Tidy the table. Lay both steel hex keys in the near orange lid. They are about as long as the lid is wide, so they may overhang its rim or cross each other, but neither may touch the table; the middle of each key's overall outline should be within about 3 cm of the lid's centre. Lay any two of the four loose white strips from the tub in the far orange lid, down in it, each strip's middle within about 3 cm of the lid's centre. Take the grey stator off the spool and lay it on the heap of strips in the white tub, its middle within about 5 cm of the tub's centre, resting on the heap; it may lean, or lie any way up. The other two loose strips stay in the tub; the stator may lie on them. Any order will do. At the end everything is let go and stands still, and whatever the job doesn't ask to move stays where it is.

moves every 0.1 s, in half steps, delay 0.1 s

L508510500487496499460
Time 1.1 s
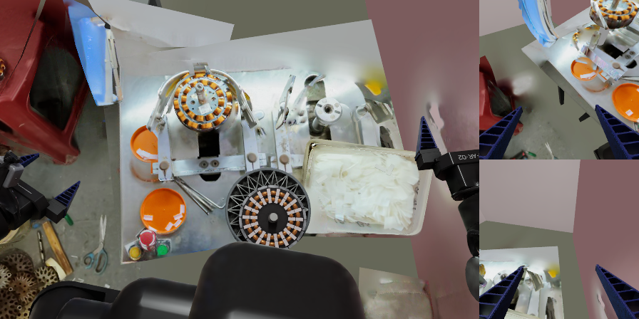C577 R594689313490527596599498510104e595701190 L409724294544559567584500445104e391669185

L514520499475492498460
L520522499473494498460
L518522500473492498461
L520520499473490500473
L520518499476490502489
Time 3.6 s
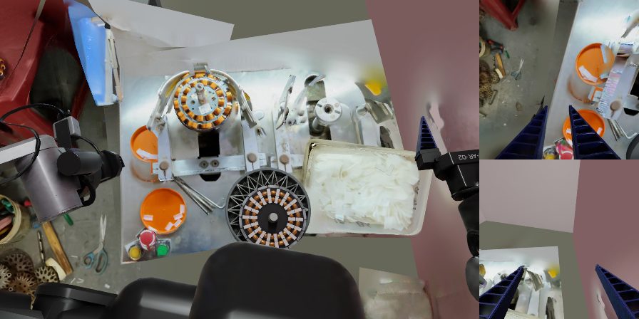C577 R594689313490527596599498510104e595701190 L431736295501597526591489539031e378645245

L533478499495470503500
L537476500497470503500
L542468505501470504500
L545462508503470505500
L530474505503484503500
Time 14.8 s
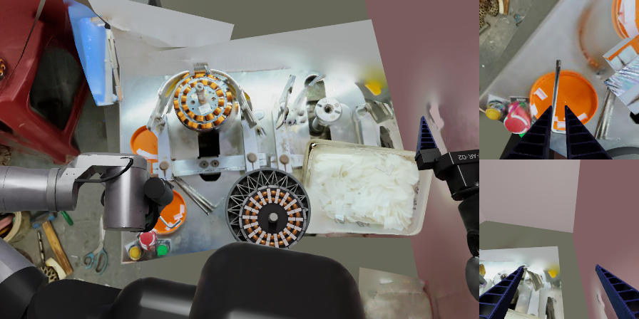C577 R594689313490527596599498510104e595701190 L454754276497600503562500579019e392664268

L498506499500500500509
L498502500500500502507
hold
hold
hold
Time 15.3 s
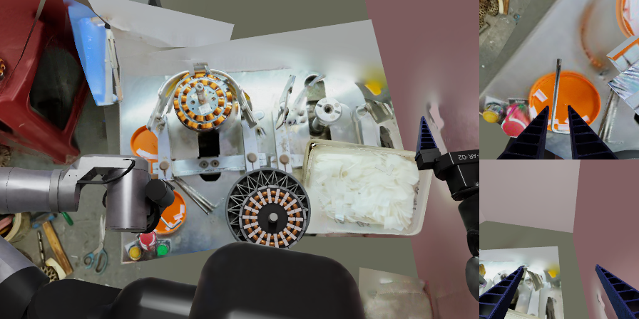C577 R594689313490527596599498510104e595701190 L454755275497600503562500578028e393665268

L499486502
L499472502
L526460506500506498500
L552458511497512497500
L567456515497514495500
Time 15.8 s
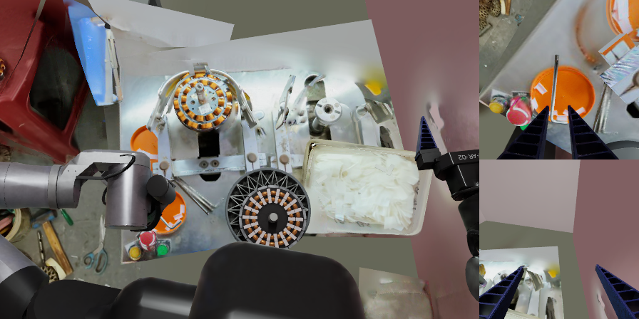C577 R594689313490527596599498510104e595701190 L455751275496600502563501578028e393663269

L564456518499514496500
L546478514500510498488
L527500508500504498488
L513512503500500500494
L513510503
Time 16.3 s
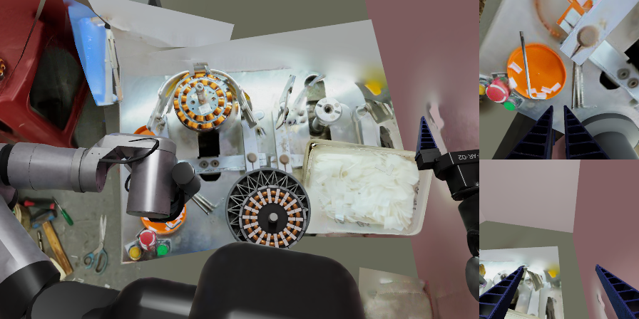C577 R594689313490527596599498510104e595701190 L469744278500600500570500572017e403665277

L513510501
L511508504
L509508502498502500500
L507506503
L508506500
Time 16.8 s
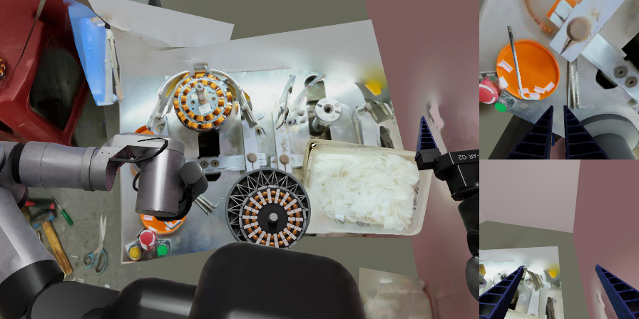C577 R594689313490527596599498510104e595701190 L471746279500600500570500571017e405668279

L508504500
L506504501
L504504501
L506504501
L507504503
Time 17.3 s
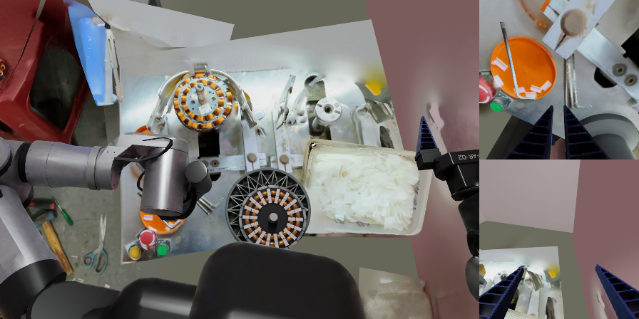C577 R594689313490527596599498510104e595701190 L473748279500600500570500571017e407669279

L505504503
L504506501
L506506501500502500500
L506504501
L506504501
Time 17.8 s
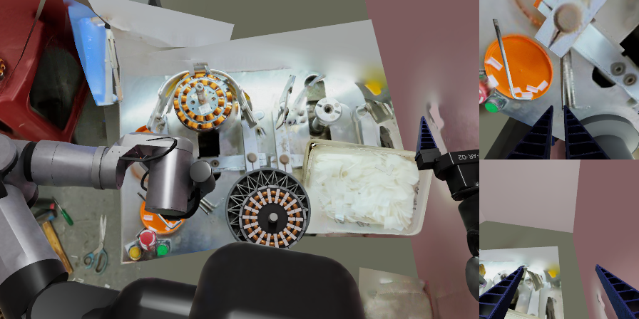C577 R594689313490527596599498510104e595701190 L474749279500600500571500571017e408670280

L506504501
L504502501
hold
hold
hold
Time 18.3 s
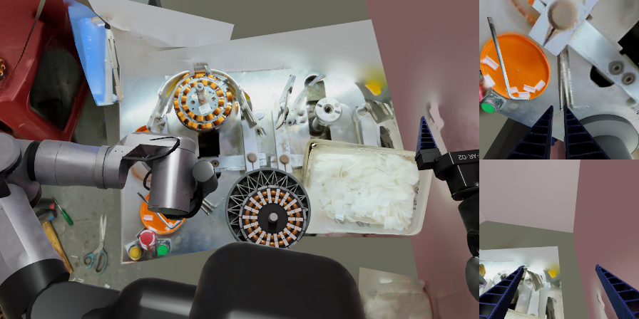C577 R594689313490527596599498510104e595701190 L475749280500600500571500571017e409671280

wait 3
L500504500
L498506500
L498508500
L500508500
L500508500
L500508500
L500508500
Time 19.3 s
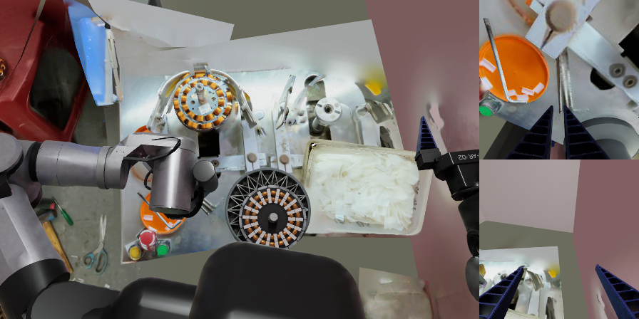C577 R594689313490527596599498510104e595701190 L475751280500600500571500571017e409671280

L500508500
L500508500
L498508500
L500508500500498500500
L500508500
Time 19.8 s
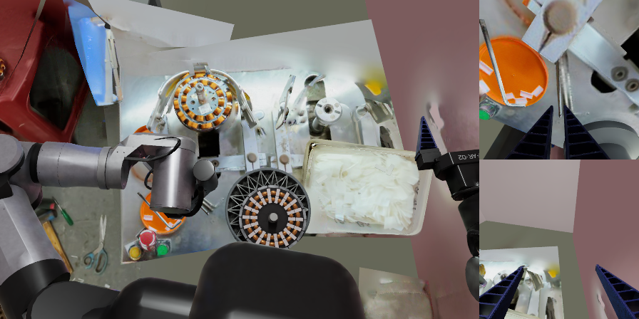C577 R594689313490527596599498510104e595701190 L475753281500600500571500570017e409672280

L500508500
L498510500
L500510500
L500506500
L500506500
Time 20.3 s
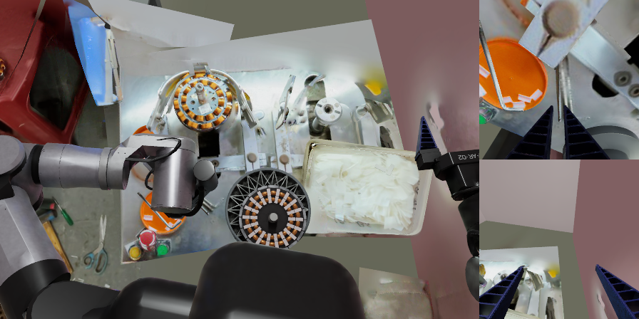C577 R594689313490527596599498510104e595701190 L475755281499600500570500571017e410673280

L500508500
L500508498
L501508498
L500508498
L500508498
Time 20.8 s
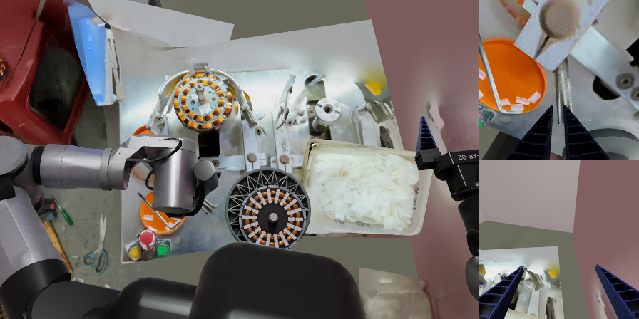C577 R594689313490527596599498510104e595701190 L475756281499600500570500571017e410674279

L500506498
L500506498
L502508500
L502510500
L500508498
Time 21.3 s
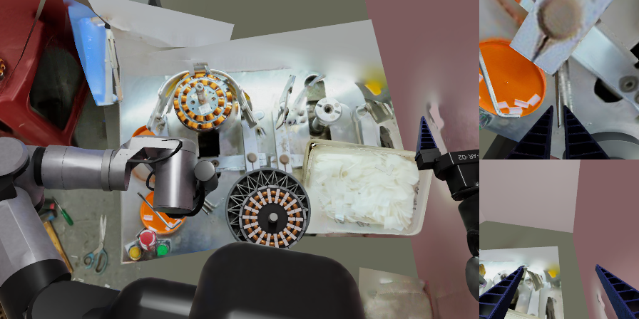C577 R594689313490527596599498510104e595701190 L475757281499600500570500571017e410674279

L500508498
L500500500
hold
L500498500
hold
L500500500500500500483
L500500500500500500483
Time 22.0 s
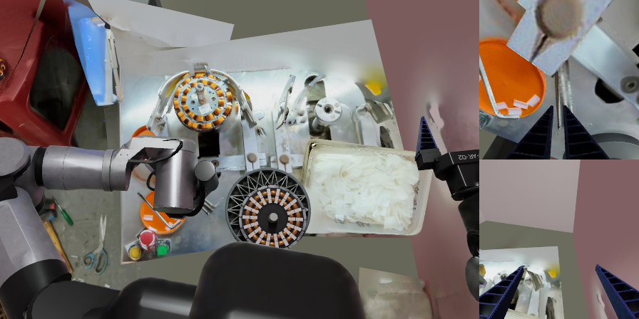C577 R594689313490527596599498510104e595701190 L475758281499600500570500571011e410675279

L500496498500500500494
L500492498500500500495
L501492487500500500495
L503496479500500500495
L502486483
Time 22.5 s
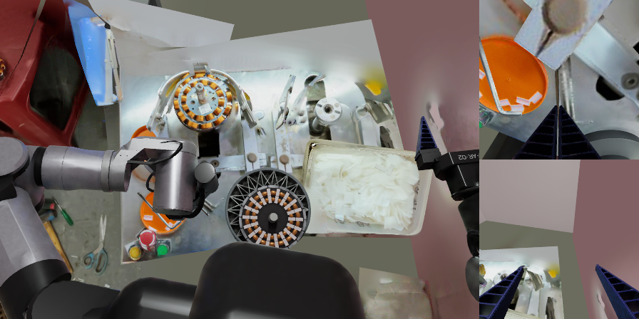C577 R594689313490527596599498510104e595701190 L475757280499600500570500571005e409674279

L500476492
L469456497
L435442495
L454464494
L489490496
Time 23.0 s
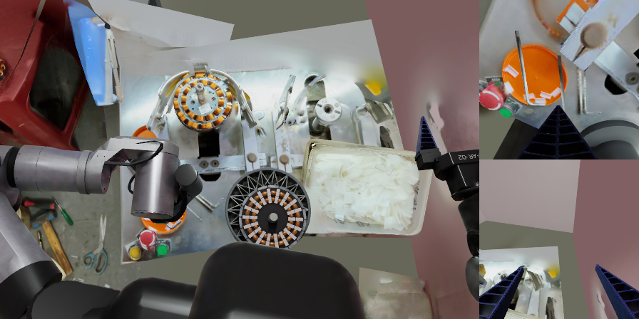C577 R594689313490527596599498510104e595701190 L467748278499600500570501571000e403667277

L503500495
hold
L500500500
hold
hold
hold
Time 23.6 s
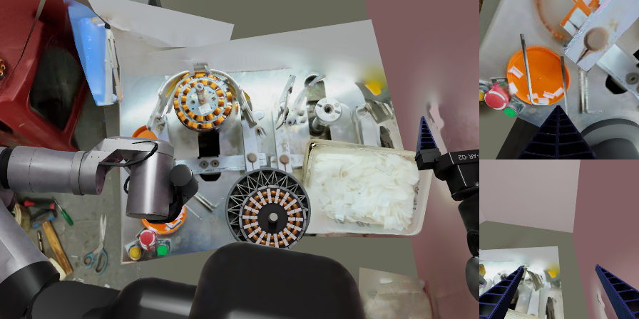C577 R594689313490527596599498510104e595701190 L467747278499600500570501571000e402667276

L509506496500496500516
L519514494500492500516
L522518491500492500512
L521518491500492500500
L521516491500494500500
L515520492
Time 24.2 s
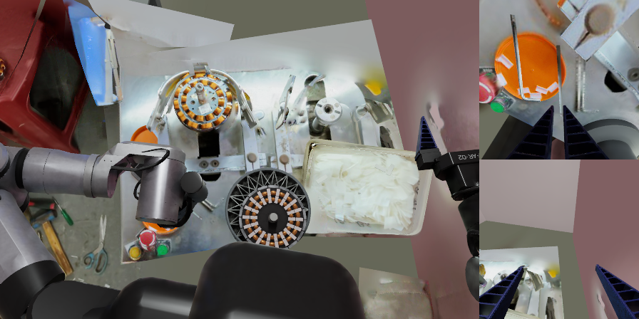C577 R594689313490527596599498510104e595701190 L471750276500600500566500575015e405670278

L509524496
L503518497
L501516498
L500520498
L500514498
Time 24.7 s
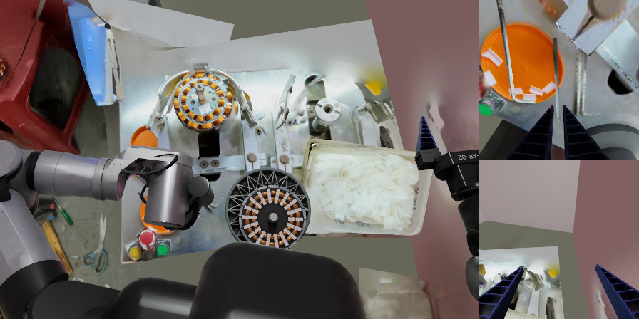C577 R594689313490527596599498510104e595701190 L474755276500600501565500576015e407674278

L500506498500500500484
L500500500500500500484
L500500498500500500495
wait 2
L500492498
L500484498
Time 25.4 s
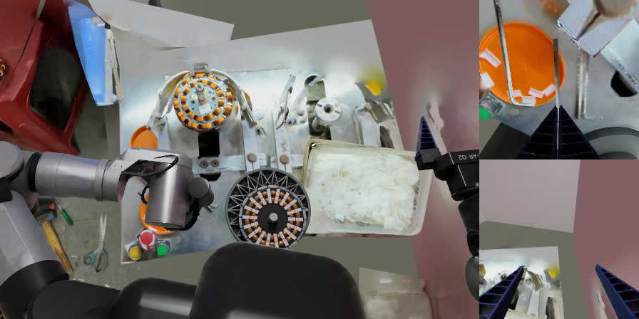C577 R594689313490527596599498510104e595701190 L473756275500600500565500576005e407675277

L494488499
L490494500
L487498499
L490500500
L490500500
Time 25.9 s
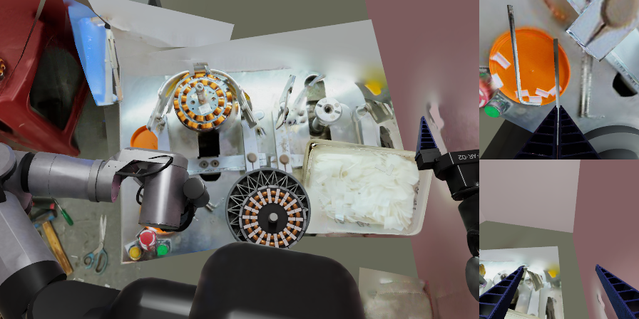C577 R594689313490527596599498510104e595701190 L471755275499600500565500576005e405673277

L491498498
L491498498
L494500499
L494500501
L494498501
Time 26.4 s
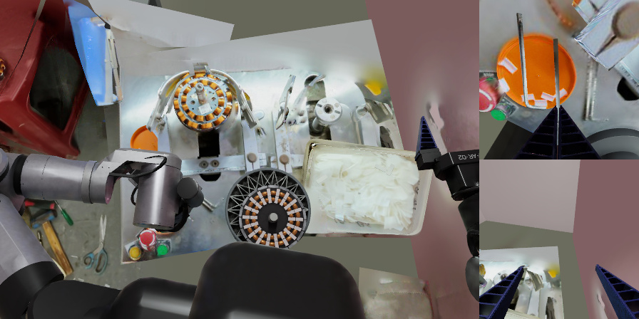C577 R594689313490527596599498510104e595701190 L469755275499600500565500576005e403672276

L494498499
L494500499
L494500499
L494500499
L494498499
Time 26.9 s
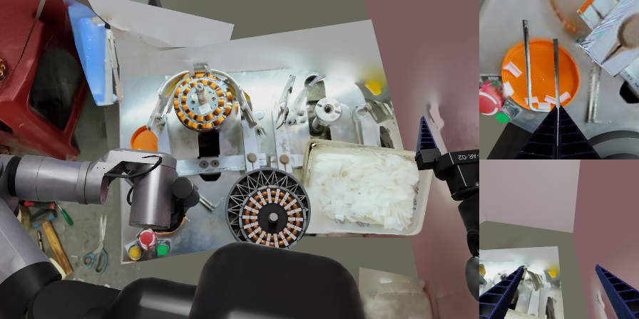C577 R594689313490527596599498510104e595701190 L467755275499600500565500576005e402671275

L494498499
L494500499
L496500499
hold
hold
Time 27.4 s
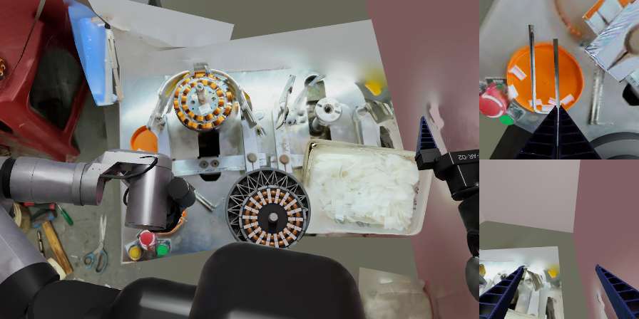C577 R594689313490527596599498510104e595701190 L465754274499600500565500576005e400670274

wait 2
L503506503
L503514505500500498496
L500510502498500499514
L498504499498500500509
L500502500500500500506
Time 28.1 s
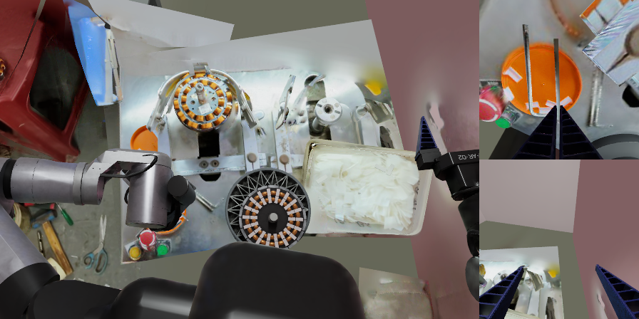C577 R594689313490527596599498510104e595701190 L466756275501600500565500576011e400670273

hold
hold
hold
L500484498
L500466500
L531448526502512491511
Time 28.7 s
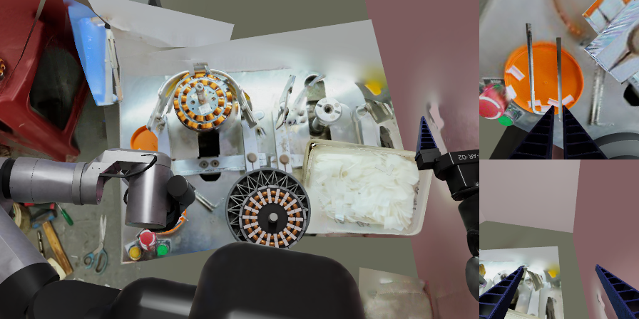C577 R594689313490527596599498510104e595701190 L466754274500600499565500576014e400669274

L560440546505526485511
L575434559506530480506
L577434556504530481500
L577434556504528481500
L578434554504528481500
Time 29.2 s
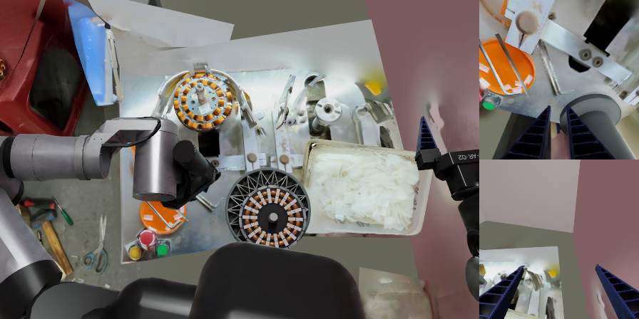C577 R594689313490527596599498510104e595701190 L481739284514599499581489558024e405664280

L577436550504528481500
L579436547502528481500
L577438542501528479500
L575440538501528479500
L572444528502528481500
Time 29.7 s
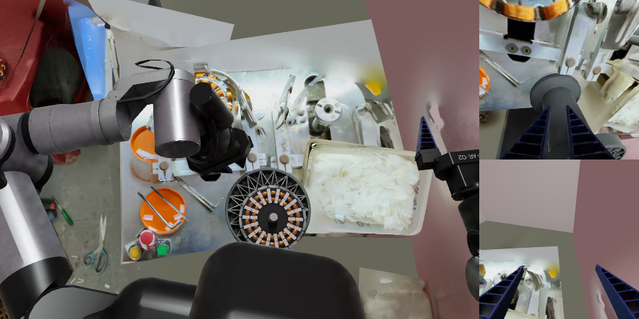C577 R594689313490527596599498510104e595701190 L501723295531595494590473533024e416661286

L571446525502528481500
L568448519501528479500
L563450516501528479500
L560454511502528481500
L559456507504528481500
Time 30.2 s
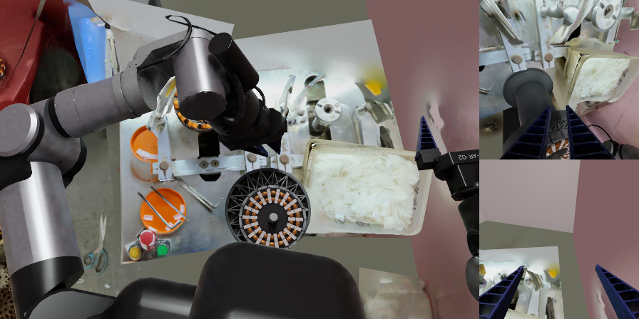C577 R594689313490527596599498510104e595701190 L518711299544588484590456508024e428661291

L558458503505526478500
L555460499505526478500
L553460498507528478500
L551460497509526477500
L528476498506514488500
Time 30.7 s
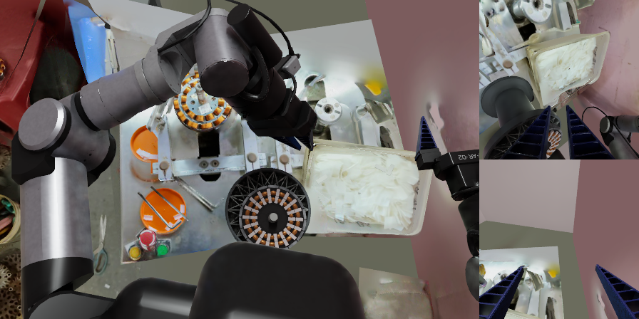C577 R594689313490527596599498510104e595701190 L531701299554580476580442485024e437661292

L508492500
hold
hold
hold
L508514492505510505500e516498500
L527556473524532515500e558496501
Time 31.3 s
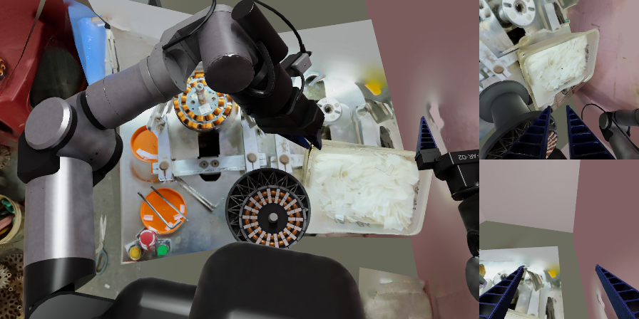C577 R594689313490527596599498510104e595701190 L535699299556579475576439477024e442661292

L539602454546558530500e604490496
L536622451559578542500e634484485
L525610467564584545500e639478472
L514582489559572542500e615480465
L504546501541548527500e574486473
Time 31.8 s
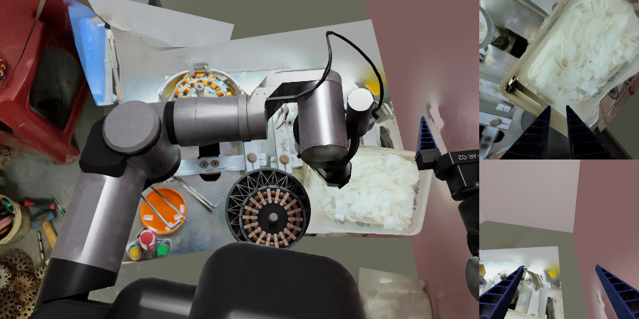C577 R594689313490527596599498510104e595701190 L543724290518598494554485418024e467658289

L499516504517518512500e526494488
L497502507
hold
hold
hold
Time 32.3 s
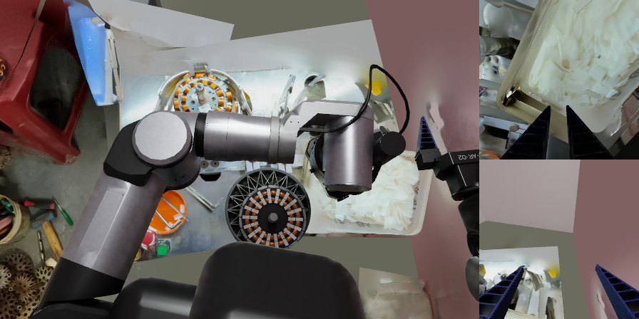C577 R594689313490527596599498510104e595701190 L543728290509600504543500410024e475657286

hold
L502502500
L502506500
L502508500
L502508501
L502510500e499490502
L502510500500500498500e497488503
L499506504
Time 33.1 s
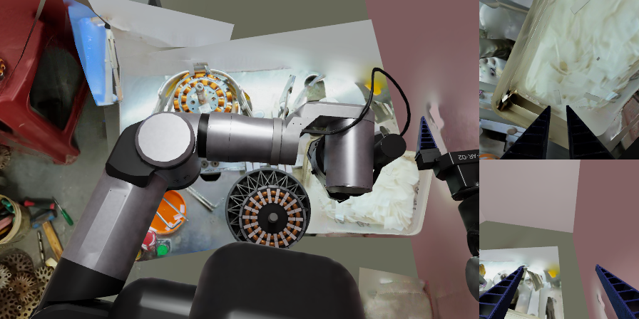C577 R594689313490527596599498510104e595701190 L544730290509599504543500410024e476656286

L500506500
L502508500
L502510500
L500508500
L500508500
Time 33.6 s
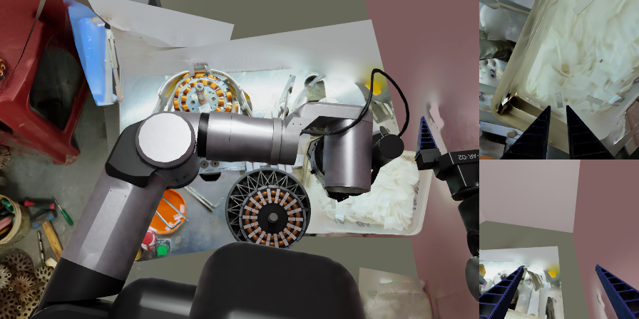C577 R594689313490527596599498510104e595701190 L544731290510599505543500410024e476656286

L502508500e500490500
L502510500e502490500
L499506504
L499508502
L500508500
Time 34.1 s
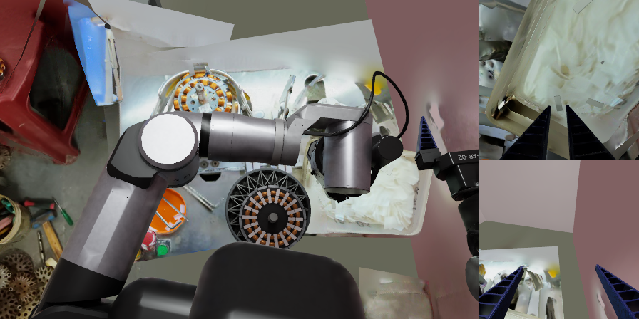C577 R594689313490527596599498510104e595701190 L544733290510599505543500410024e476655286

L500508500
L500508500
L500508500
L500508500
L500508498e500492500
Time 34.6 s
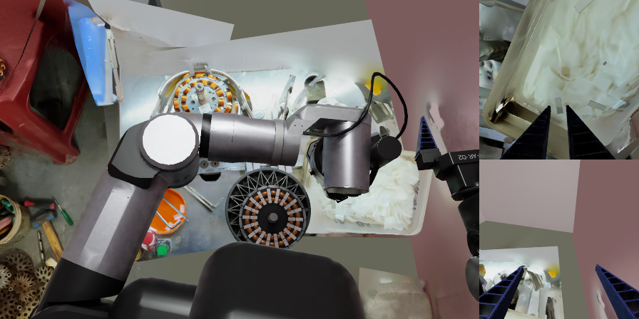C577 R594689313490527596599498510104e595701190 L544734291510599505543500410024e476655286

L500510500e500490500
L499508502
L500500500
hold
hold
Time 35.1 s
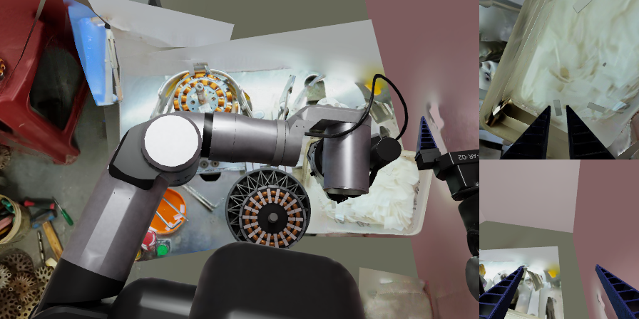C577 R594689313490527596599498510104e595701190 L545735290510599505543500409024e476654286

hold
L500502500500500500476
L500502500500500500476
L497464507499494486489
L495426513498490474493
L482422519497496468493
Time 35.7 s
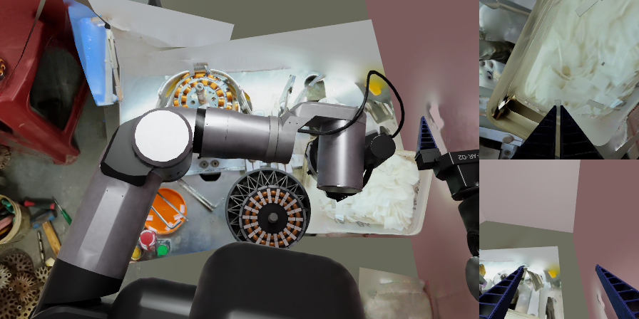C577 R594689313490527596599498510104e595701190 L544733291513599504544498410008e474653287

L472438513494504466493
L462454513494504466493
L463462511494504464493
L461468507494502466493
L460470505494498466493
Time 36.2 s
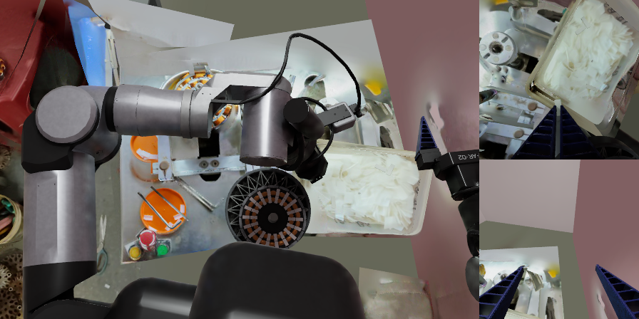C577 R594689313490527596599498510104e595701190 L536716296545589500541480411008e442652293

L459470501496496466493
L457470500497492468493
L456466496497490468493
L455464494499488467493
L472480494500494482493
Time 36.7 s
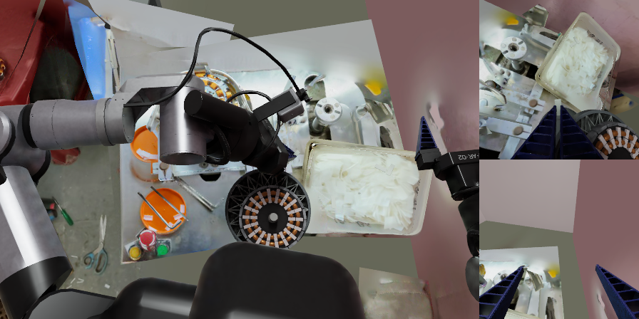C577 R594689313490527596599498510104e595701190 L526708297569572502539465415008e416656287

L490496494
hold
hold
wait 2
L500498500498498500493e500502500
L496502501494494499493e497512497
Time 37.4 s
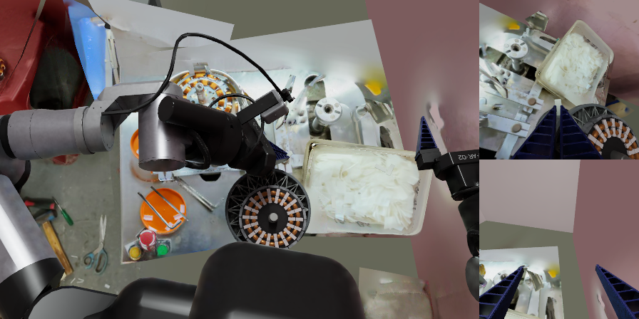C577 R594689313490527596599498510104e595701190 L523706296573568503538463416008e409656284

L490508502487486499493e492524492
L482512504482478500493e489538486
L477514505477474499493e485548481
L470516511473468498493e482556473
L457522518467460499493e477560464
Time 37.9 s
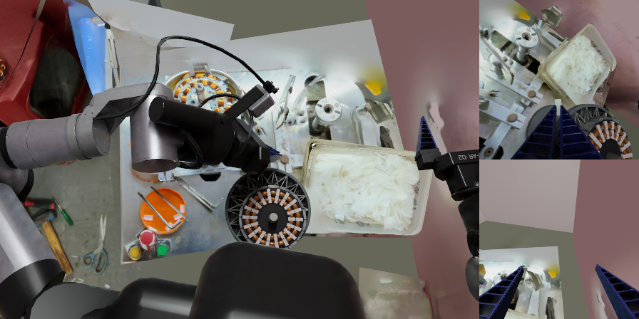C577 R594689313490527596599498510104e595701190 L519709298573569505552450430008e406665280

L446526523465454500493e475564454
L430534526464448502493e471564445
L416540528462442503493e469562435
L400546529462436503493e468558425
L385552525460434505493e469552419
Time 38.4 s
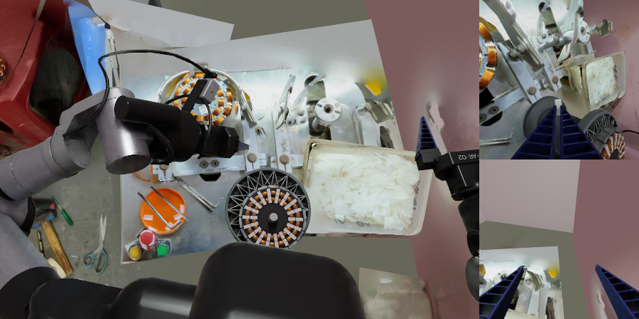C577 R594689313490527596599498510104e595701190 L502717304567573515574436480008e399680266

L371556518461432507493e470544415
L363558509463430509493e471534412
L358558498465432510493e476526413
L360552487468436512493e479518417
L367546477472442513493e482510424
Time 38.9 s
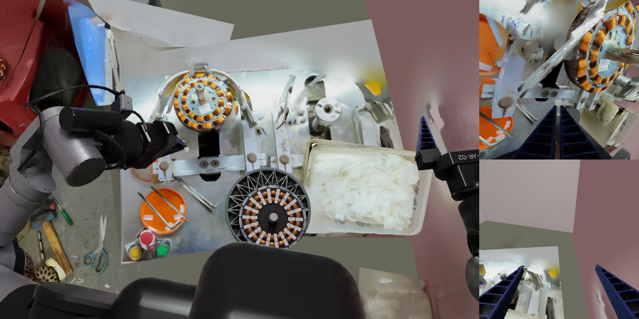C577 R594689313490527596599498510104e595701190 L467732307548584525570446547008e392690245

L381538472476448512493e486506431
L399530472479456509493e491502443
L425522476485468508493e492500459
L455512484491482506493e497498476
L482504492497492503493e498500490
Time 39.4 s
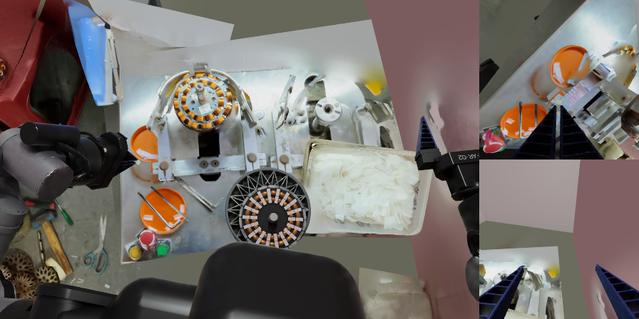C577 R594689313490527596599498510104e595701190 L443739302531592524550462578008e389691231

L496500499
hold
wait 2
L502508510498494499493
L504516518498488499493
L507518521498488499493
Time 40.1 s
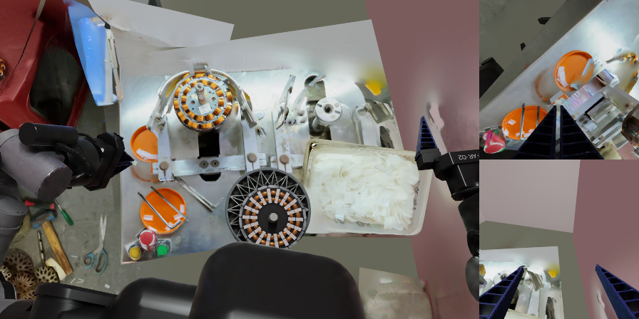C577 R594689313490527596599498510104e595701190 L441741302529593524546464582008e389691231

L507518523498488499493
L506514519498488499493
L506514519496488499493
L507516521496488499493e505502521
L507518523498488499493e506502519
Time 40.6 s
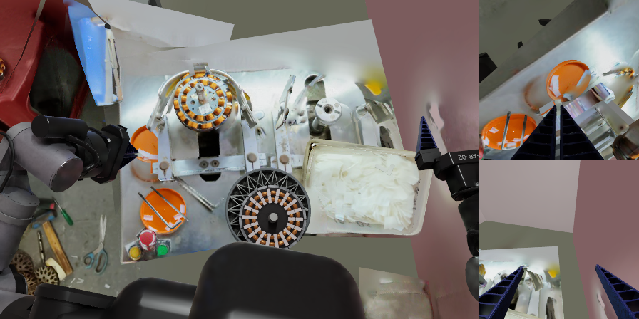C577 R594689313490527596599498510104e595701190 L443745307527593525536466587008e392694235

L505518521498488500493
L504514518498490500493
L506514519498490499493
L505518521496486499493
L507518523496486499493
